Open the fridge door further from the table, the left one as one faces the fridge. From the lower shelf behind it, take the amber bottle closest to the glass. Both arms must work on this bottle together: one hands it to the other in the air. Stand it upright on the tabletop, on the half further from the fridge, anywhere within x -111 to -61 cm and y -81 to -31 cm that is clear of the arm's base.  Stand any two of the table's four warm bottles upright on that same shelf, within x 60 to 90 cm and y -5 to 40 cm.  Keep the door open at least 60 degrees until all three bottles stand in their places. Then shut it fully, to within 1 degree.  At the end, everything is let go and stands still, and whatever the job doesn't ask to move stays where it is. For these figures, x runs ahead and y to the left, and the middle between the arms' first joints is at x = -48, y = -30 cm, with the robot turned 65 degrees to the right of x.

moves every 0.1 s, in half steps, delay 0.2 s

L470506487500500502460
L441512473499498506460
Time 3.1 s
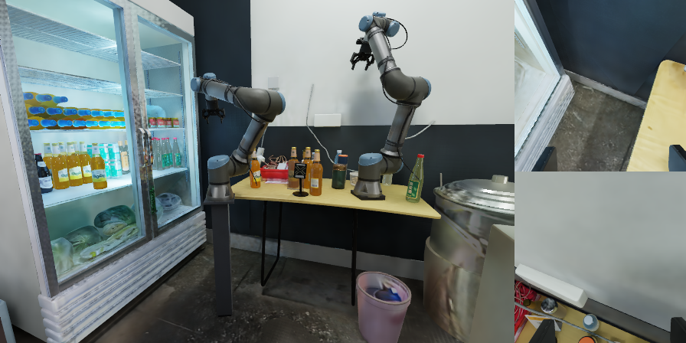C511 R671412666494584554600503506087 L430495662500588548600498505088

L403522452499496504460
L389528442500494502476
L373532430502494500493
L370532427504494501500
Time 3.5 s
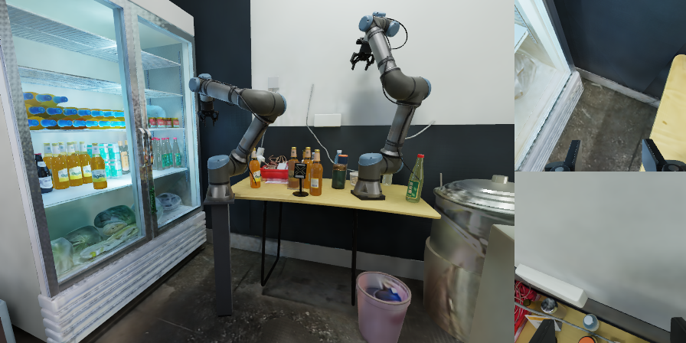C511 R671412666494584554600503506087 L416498655497588548600500507046

L369532421506496501500
L370530419508496500500
L372532415512494501500
L375530412516494500500
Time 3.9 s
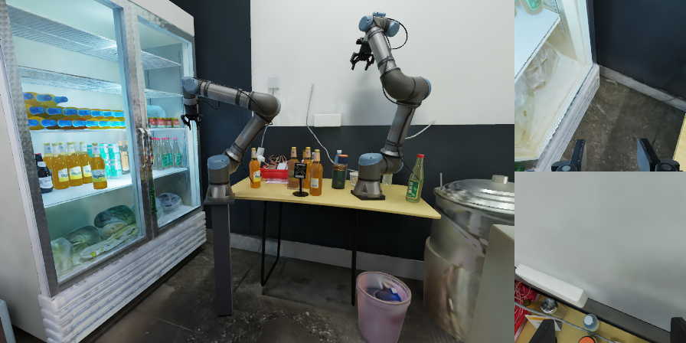C511 R671412666494584554600503506087 L392504642495586550600500510045

L378532408522492503500
L379530405524494504500
L384530402528490505500
L385528398528490503500
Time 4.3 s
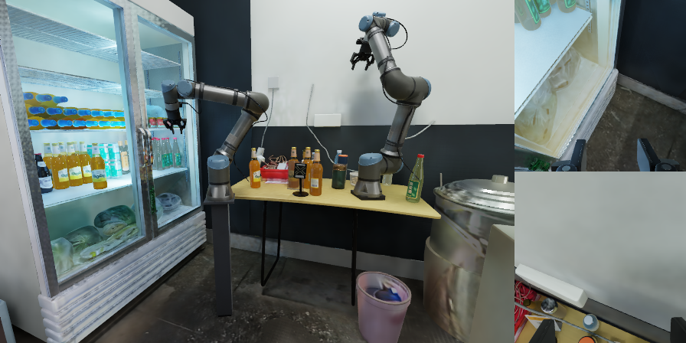C511 R671412666494584554600503506087 L370509625491579560599500514045

L389526397532488506500
L390528395535488507500
L402524404535488509500
L412520415531488508500
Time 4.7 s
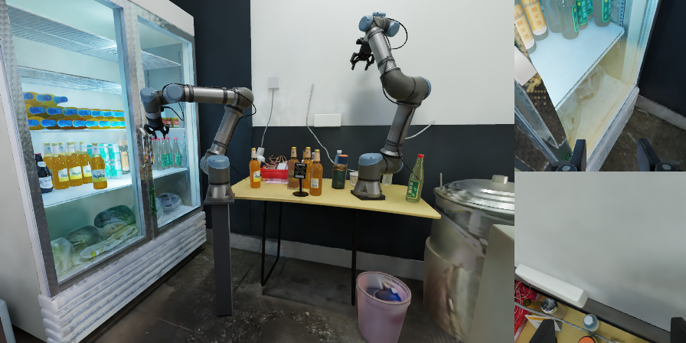C511 R671412666494584554600503506087 L350515607485566573598500521045

L433514436523492508500
L445512447519492505500
L470506472512496503500
L485502486506498501500
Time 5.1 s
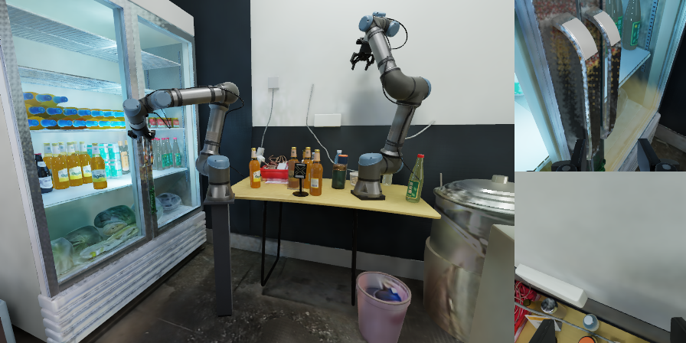C511 R671412666494584554600503506087 L337518594478552582596500526045

hold
hold
hold
hold
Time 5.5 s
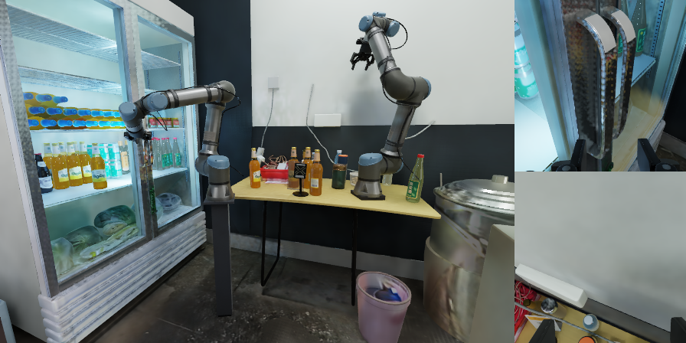C511 R671412666494584554600503506087 L335518593477550583596500527045

L490510522496502499500
L480522547492504498500
L476532572488508497500
L475534576488508497500
L486526575490506498500
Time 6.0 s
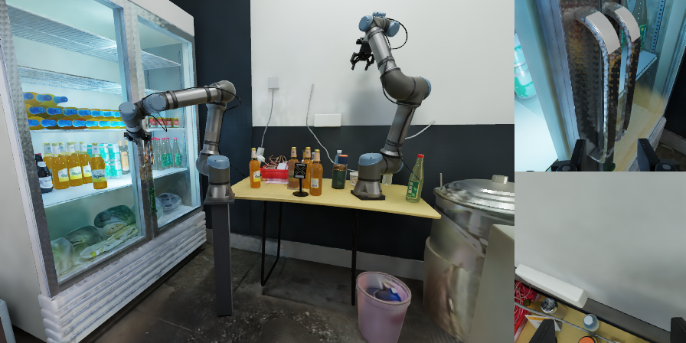C511 R671412666494584554600503506087 L333520597478553582597500526045

L496518569495502497500
L505506555
L507502547
L506500524
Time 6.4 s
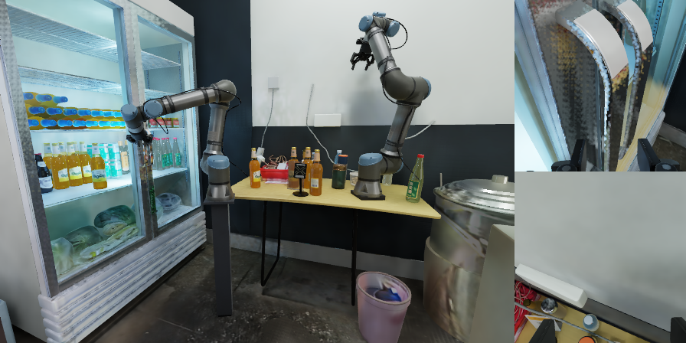C511 R671412666494584554600503506087 L330525611481557580597500523045

L507502512
L504502499
L506502499
L505500497
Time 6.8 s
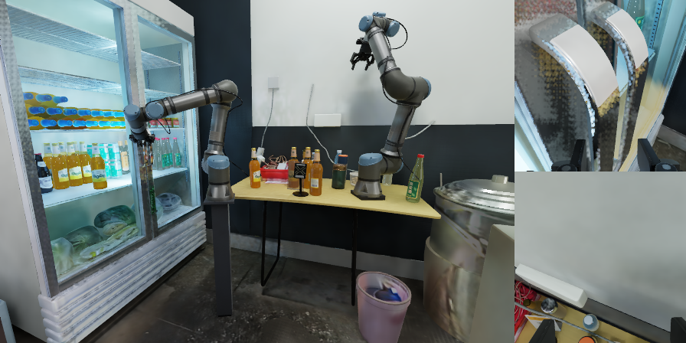C511 R671412666494584554600503506087 L331525614481557580597500523045

L507500498
L505502497
L505502497
L505502497
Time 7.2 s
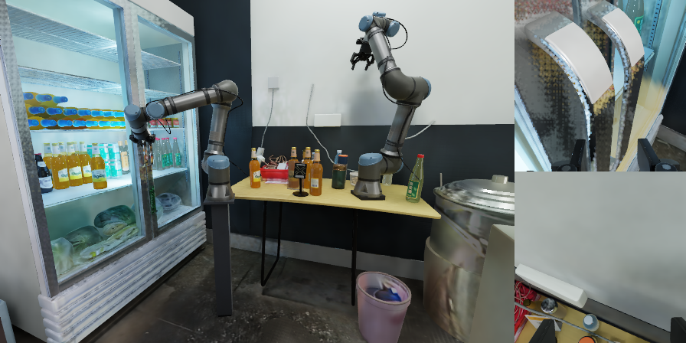C511 R671412666494584554600503506087 L332524614481557580597500523045

L507500498500502500500
L507500498
L509502498
L507502498
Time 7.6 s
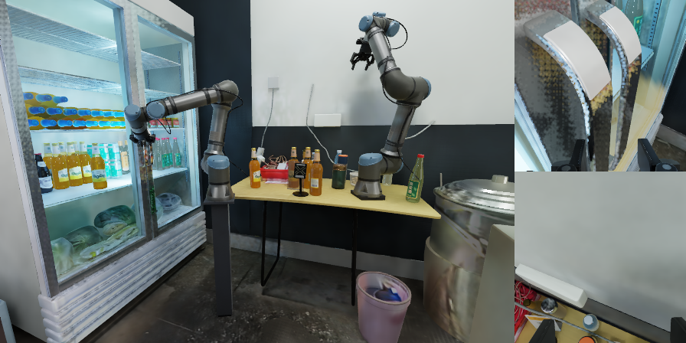C511 R671412666494584554600503506087 L333525613482557580598500522045

L509502496500502500500
L512502495
L514500493498504500500
L518500492
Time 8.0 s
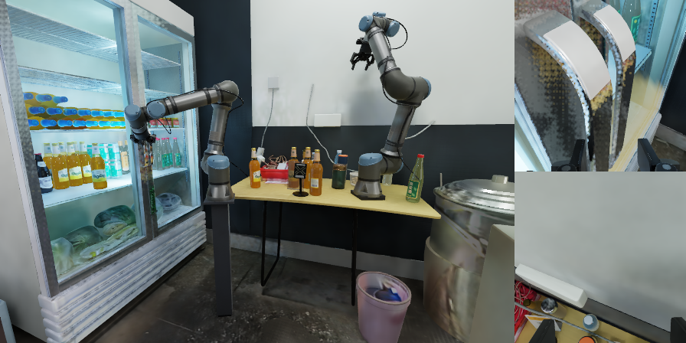C511 R671412666494584554600503506087 L334525613482557580598500521045

L521500489500506500500
L530500485500508500500
L536502480500510500500
L548502473498512500500
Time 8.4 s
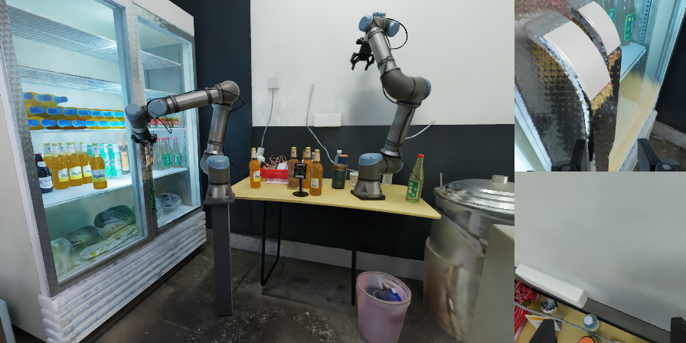C511 R671412666494584554600503506087 L337524611485557581598500518045

L556500466500512500500
L566498456500516500500
L572500450500518502500
L581500437500522502500
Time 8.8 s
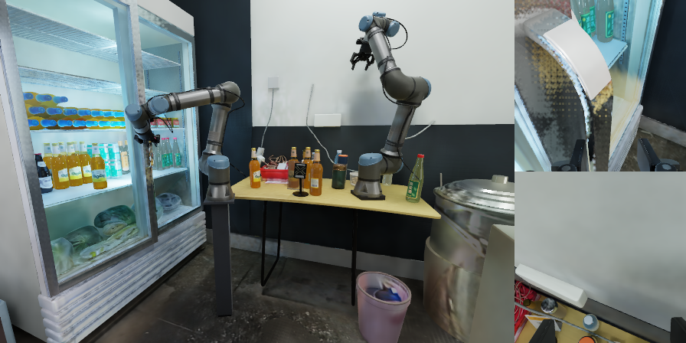C511 R671412666494584554600503506087 L347525605491557582599499511045

L587500431500522500500
L597500417500526500500
L598500409500528500500
L599500399500530500500
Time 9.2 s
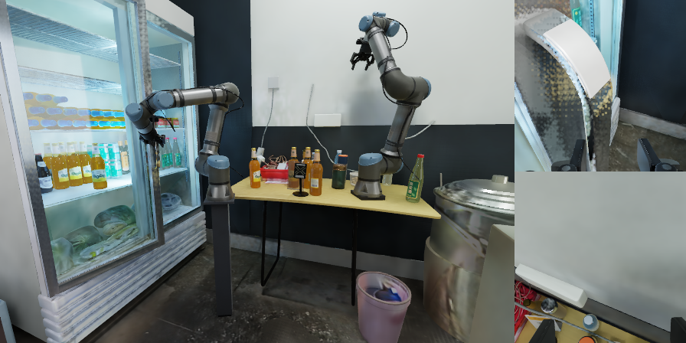C511 R671412666494584554600503506087 L362525593503557582600500497045

L595500396500528500500
L591500390500528500500
L587500387500530500500
L580500382500530500500
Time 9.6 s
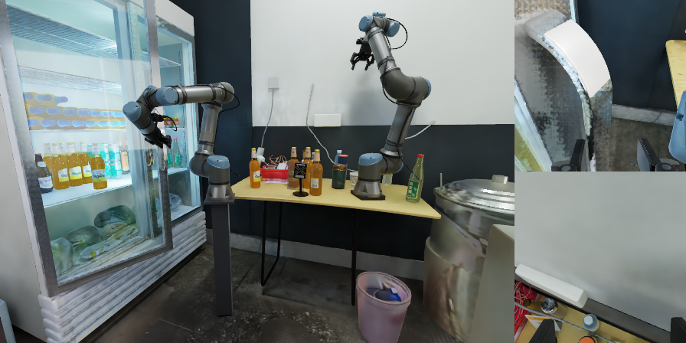C511 R671412666494584554600503506087 L379525574517557580598500479045

L575500378500530500500
L570500375500520500500
L563500375500512500500
L558500374
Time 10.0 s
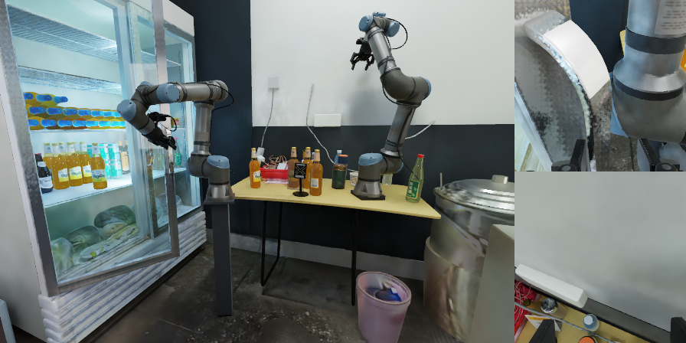C511 R671412666494584554600503506087 L393525553531557576592500462045

L552500373500504500500
L546500371
L540500370
L533500374
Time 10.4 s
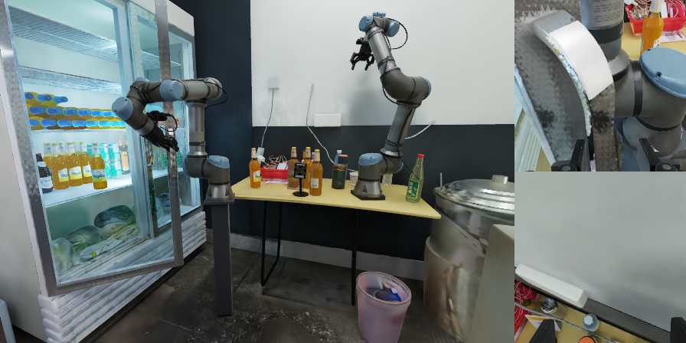C511 R671412666494584554600503506087 L403525530533557575592500460045

L527500379
L521502390
L515502397
L511500406
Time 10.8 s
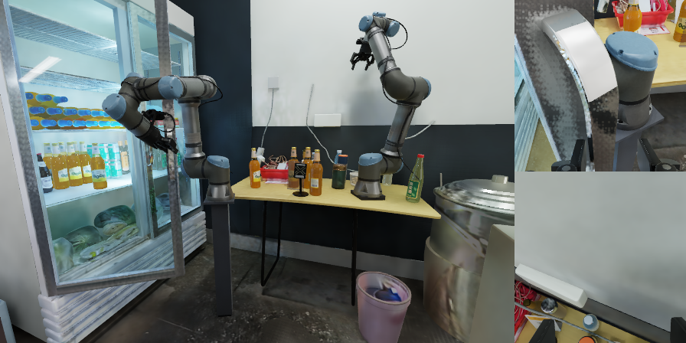C511 R671412666494584554600503506087 L408524508533557575592500460045

L507500411500504500500
L504500423500506500500
L503502429500508500500
L502500441500506500500
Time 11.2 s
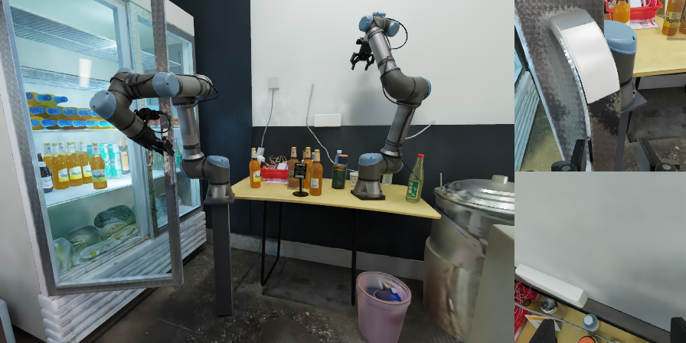C511 R671412666494584554600503506087 L409525492534557574591500458045

L501500447
L500500459500504500500
L499502463
L501502480
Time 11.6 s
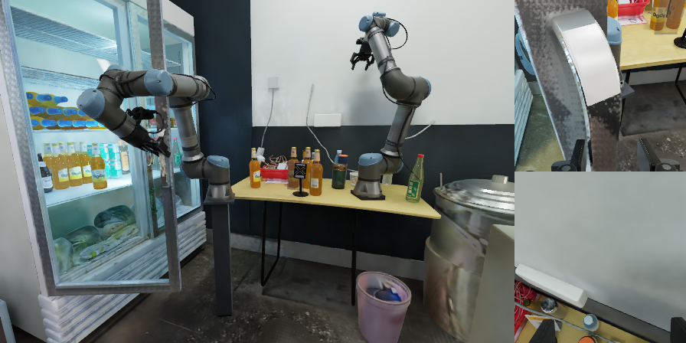C511 R671412666494584554600503506087 L409524482536557573590500456045

L500500490
hold
hold
hold
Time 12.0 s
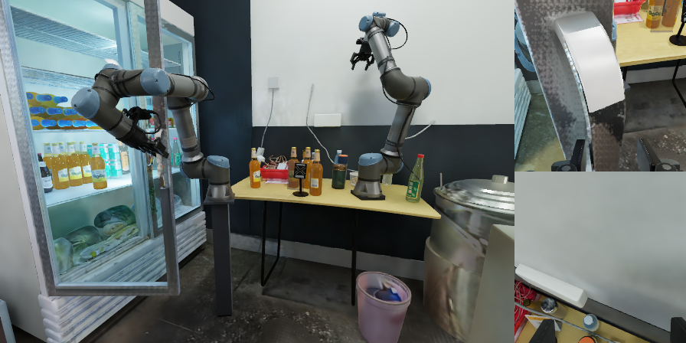C511 R671412666494584554600503506087 L409525479537557573589500455045

hold
L488500481
L478500462
L465502442496494501500
L460502437491486502500
L478502455480466507500
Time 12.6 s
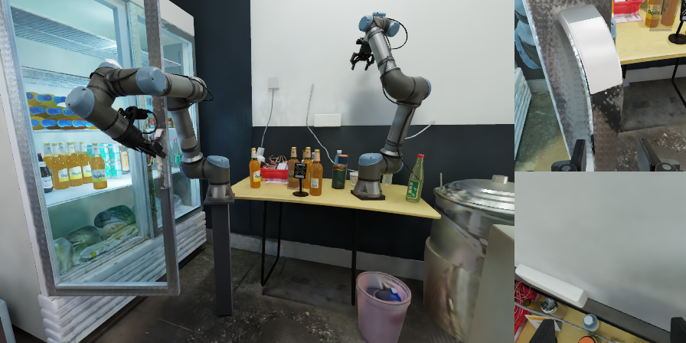C511 R671412666494584554600503506087 L406525474536558573590500455045

L502502476471450509500
L559500504460436511500
L596496513457434506500
L632496542460440503500
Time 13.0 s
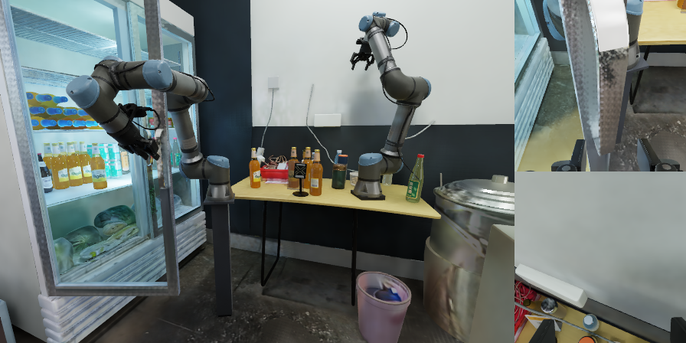C511 R671412666494584554600503506087 L405525467514571569598500481045

L637496562465450500500
L627496597474458498500
L612496614478462497500
L577498638484464496500
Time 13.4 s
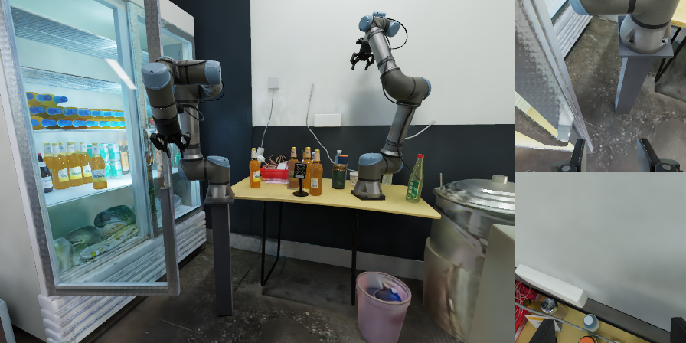C511 R671412666494584554600503506087 L426525475494584554599500512045

L552500649488466497500
L503504657494466499500
L472506656498466500500
L428510643500464500500
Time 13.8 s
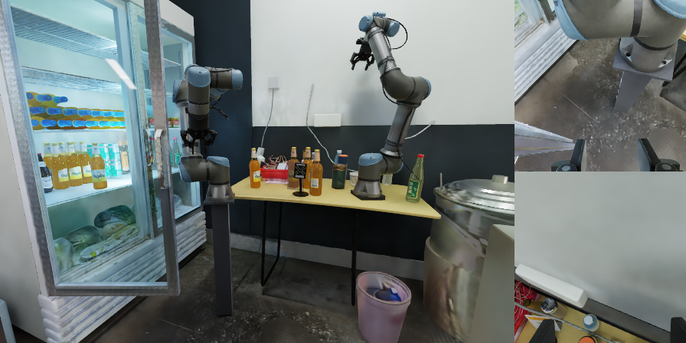C511 R671412666494584554600503506087 L440524503483589543593500536045

L406510631504464501500
L378514610505464503500
L365516597509464506500
L353520577509464506500
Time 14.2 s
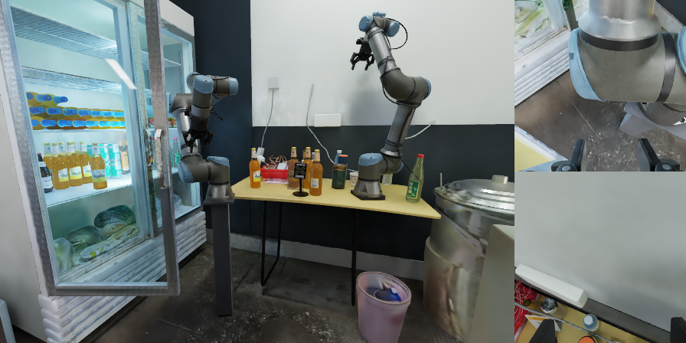C511 R671412666494584554600503506087 L425526528473588540583500556045

L349520570510464509500
L346522559510464509508
L343524552510464511508
L345528544509466513515
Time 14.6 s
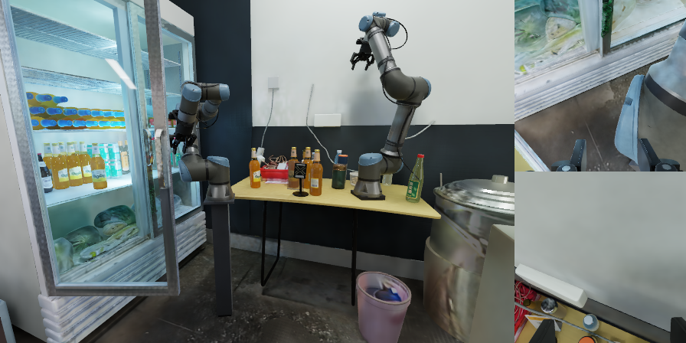C511 R671412666494584554600503506087 L398530541460584537568500573045

L347530543509468513508
L359530540509472515514
L365528539509474513506
L380528537507480514511
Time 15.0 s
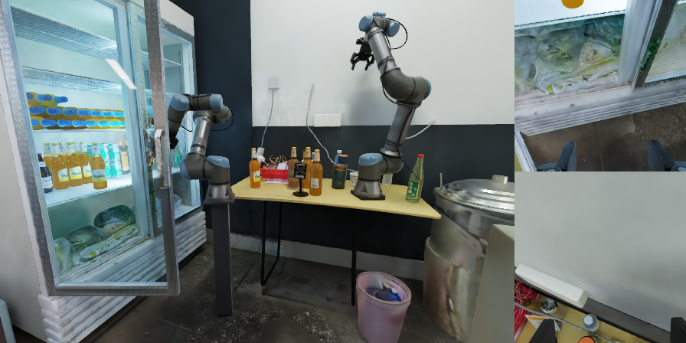C511 R671412666494584554600503506087 L370535548447579532552500586061

L386526536507482512505
L401526535507486514509
L407524535509488513500
L415524535507490514507
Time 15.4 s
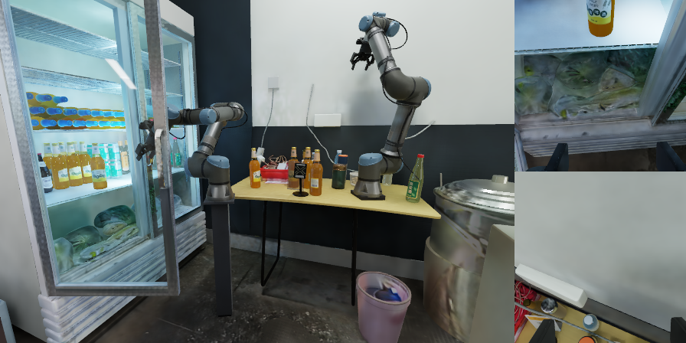C511 R671412666494584554600503506087 L350539554437572528541501591072

L417522535507492514500
L421522536507492514507
L424520535507494514500
L427520536507494514507
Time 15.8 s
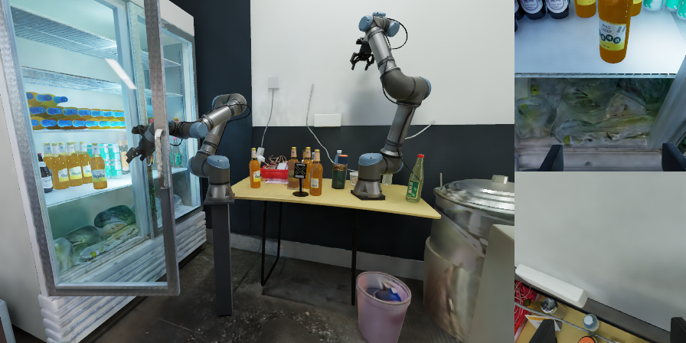C511 R671412666494584554600503506087 L334543559429565526535501594080

L427520536506496516500
L429520538508498516505
L426520540508498518500
L428520540509500521500
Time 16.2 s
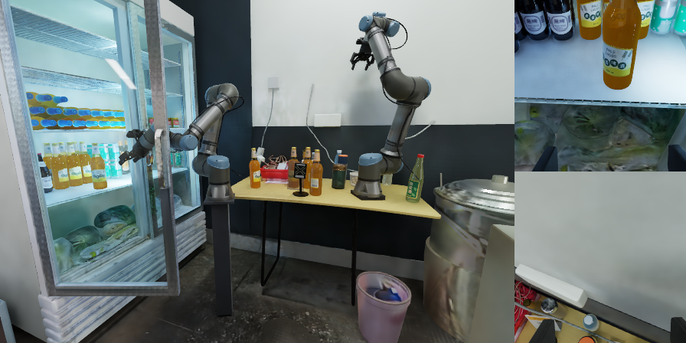C511 R671412666494584554600503506087 L321546565422557527532500595087

L425518539509500523500
L427516538510504527500
L426514540511506530500
L434512533511506530500
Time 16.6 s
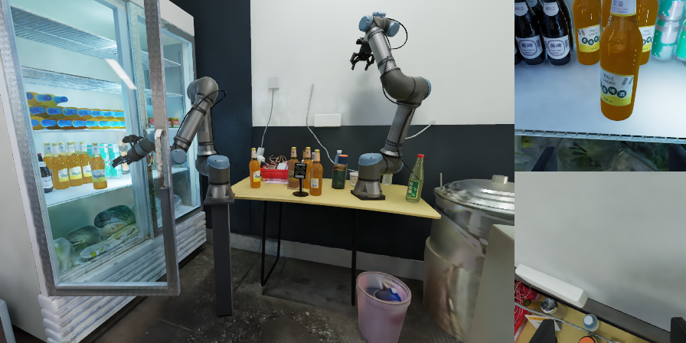C511 R671412666494584554600503506087 L307549572415544529532500595088

L440510528512506528500
L454508522509506523500
L462508520508506518500
L481504512503504511500
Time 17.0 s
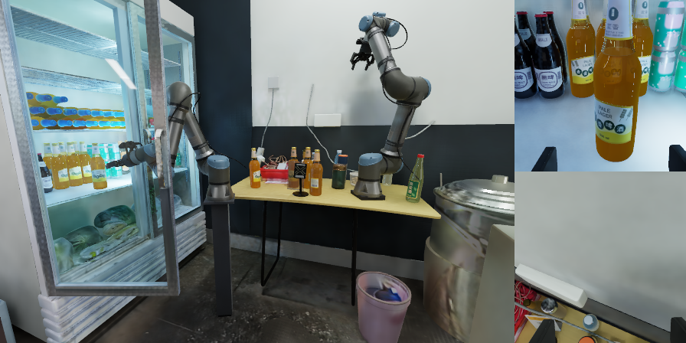C511 R671412666494584554600503506087 L296551577410526535536500593088

L492502506
hold
hold
hold
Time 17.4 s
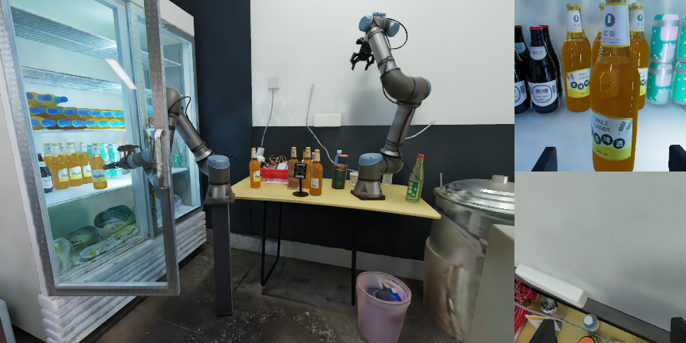C511 R671412666494584554600503506087 L294551578409521537538500593088

L471504518
L442510533
L416514549
L413516551
L419514546
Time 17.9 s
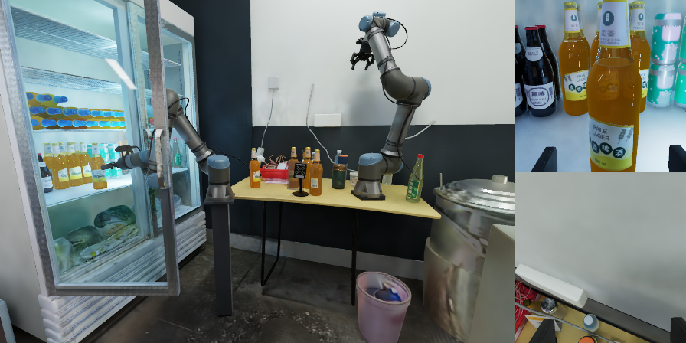C511 R671412666494584554600503506087 L286553583409521537537500593088

L426514540
L437512532
L437510530
L444508526
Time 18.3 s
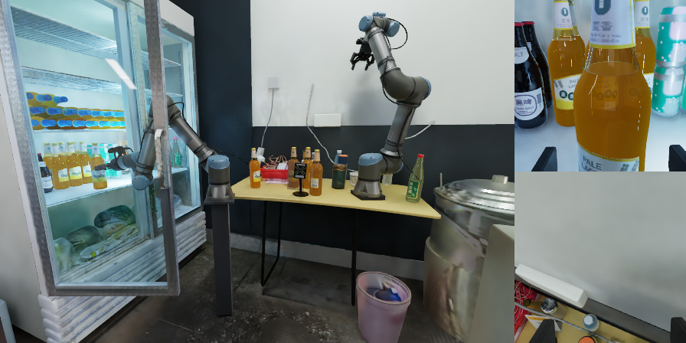C511 R671412666494584554600503506087 L272555590409521537538500593088

L449508523
L470506513500500498460
L486502507500500498460
L500500502500500500460
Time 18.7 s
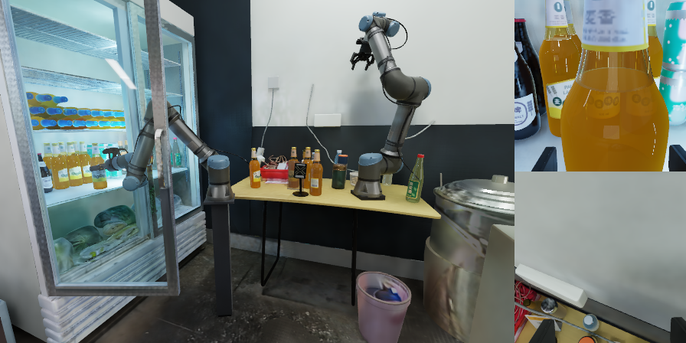C511 R671412666494584554600503506087 L263556594409521537538500593086

L500496502500500500460
L500480502500500502460
L500464502500500500460
L500464502
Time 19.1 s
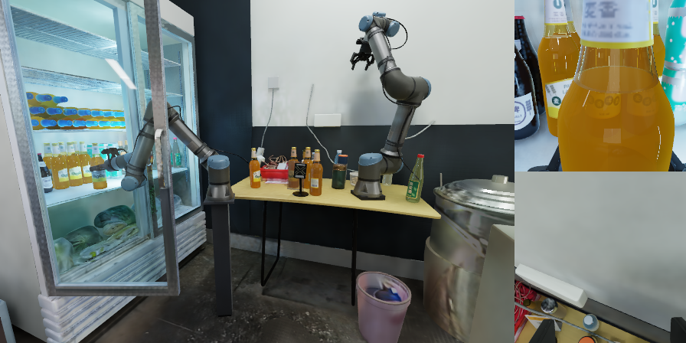C511 R671412666494584554600503506087 L263557594410522537537500593070

L500480502
L501496502
L501496502
L500496502
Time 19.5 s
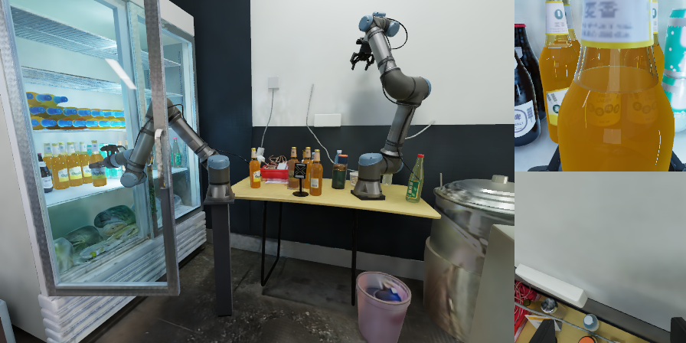C511 R671412666494584554600503506087 L263553594409522537537500593070

L500496502
hold
L528494488
L555494476
L599494458
L620496449
L641484444500504500490
L643474444500508500490
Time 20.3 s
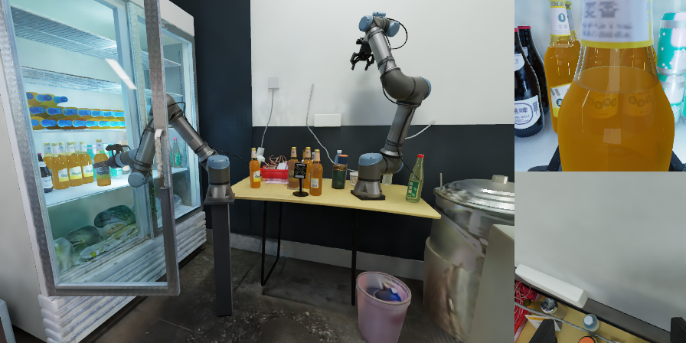C511 R671412666494584554600503506087 L274552590409521537538500593070

L629440461500520502490
L609416477500530500490
L588406495500532502490
L580420501500526500490
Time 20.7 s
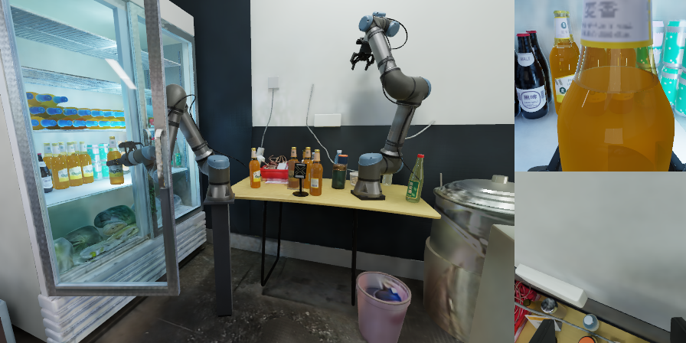C511 R671412666494584554600503506087 L300543581414521546547500588070

L568440506500518500490
L564446509500514500490
L555456511502510500490
L552460513502508500490
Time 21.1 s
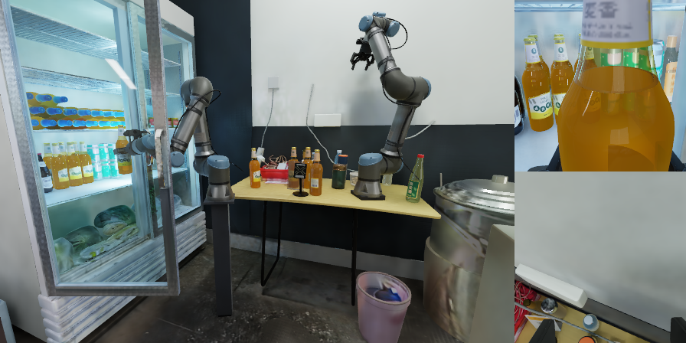C511 R671412666494584554600503506087 L314530582421521558559500581070

L546466515
L545468517500504500490
L542470521500504500490
L544470523500506500490
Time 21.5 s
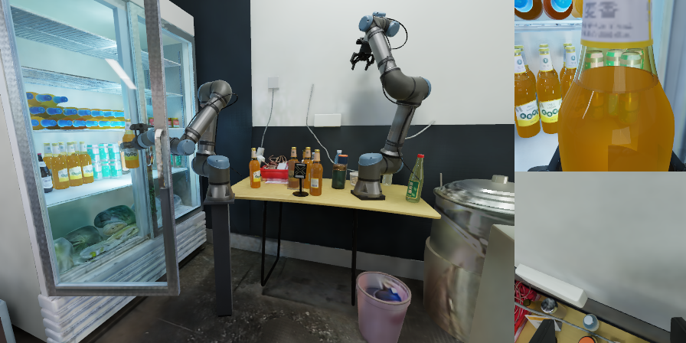C511 R671412666494584554600503506087 L322523585423521561562500579070

L544470529500506500490
L544470531
R477502494499488498481 L546468538500506502490
R452506486499476494481 L548468540502506500490
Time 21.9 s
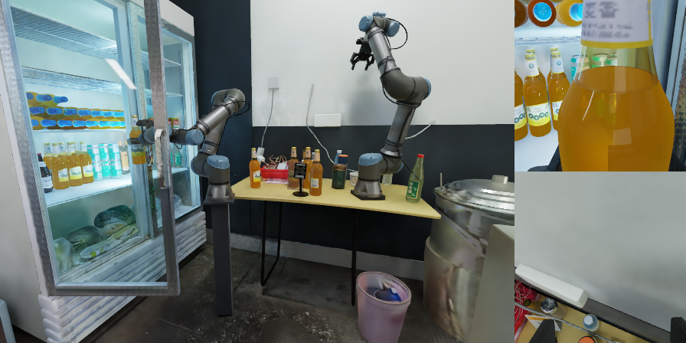C511 R671412666494584554600503506087 L330518590425521563565500576070

R423508479498464493476 L553464552501508502490
R413510477497462495492 L556464559500508500490
R398510477495460497494 L562466573500512502490
R390512477495458497500 L568466583500516500490
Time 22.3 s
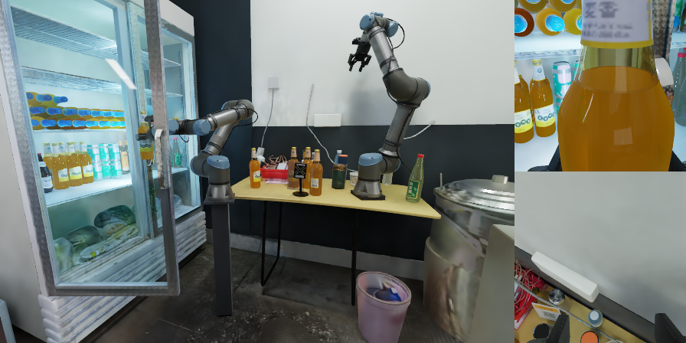C511 R660413663487585552597500524062 L340512599428521567568500573070

R384512476493456496500 L582468602500522500490
R384514476493456496500 L590466613500526500490
R382514475491458496500 L602472622500532500490
R383516473491460494500 L606474621502536500490
